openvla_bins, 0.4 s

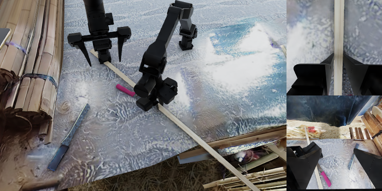R -119 -109 599, 18 98 5, -97 19 -17, 86. L 70 43 828, 19 72 67, -74 55 -39, 18. Camera 690, 0 -62 -78

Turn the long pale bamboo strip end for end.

128 128 128 128 128 128 255 131 129 126 128 128 128 0
